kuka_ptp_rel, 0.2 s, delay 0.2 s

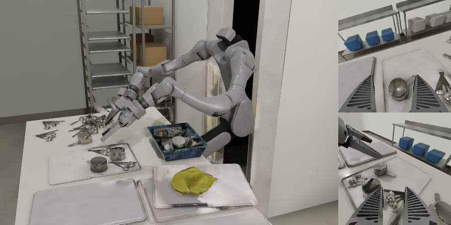R joints -23 -42 -53 -102 56 -45 -2, 690 6 147, 63 52 -57, 69 -71 11, 56. L joints 32 32 27 -98 -53 65 27, 765 206 171, 80 -4 -59, -20 -96 -21, 107. Camera 969 1687 830, -32 -88 -34, -94 34 0

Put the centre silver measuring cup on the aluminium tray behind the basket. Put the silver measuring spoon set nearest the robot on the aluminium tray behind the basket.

R: PTP_REL {A1 -0.08, A2 0.05, A3 0.10, A4 -0.02, A5 -0.08, A6 -0.05, A7 0.03}
R: GRIP(58.5)
L: GRIP(109.1)
